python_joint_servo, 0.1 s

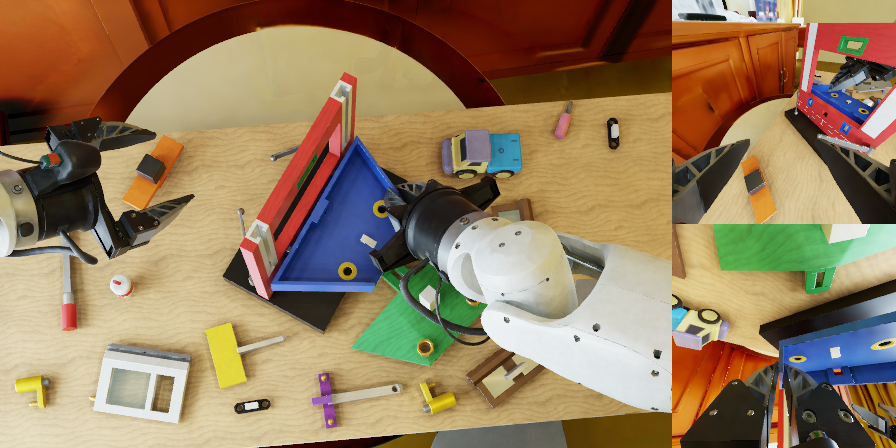R joints -69 -48 20 -90 -125 -13 22, 414 -87 159, 63 32 -71, -45 89 0, 4. L joints 47 -46 -5 -54 -50 -20 -38, 454 158 190, 34 -78 -53, -92 -40 0, 79. Camera 110 14 1064, 29 -4 -96, -12 -99 0
right.servo_j([-1.206, -0.834, 0.355, -1.574, -2.177, -0.234, 0.384])
right.gripper.move(0.004)
left.servo_j([0.812, -0.795, -0.082, -0.944, -0.866, -0.353, -0.667])
left.gripper.move(0.079)

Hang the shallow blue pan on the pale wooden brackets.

right.servo_j([-1.199, -0.848, 0.354, -1.566, -2.180, -0.238, 0.385])
right.gripper.move(0.000)
left.gripper.move(0.080)
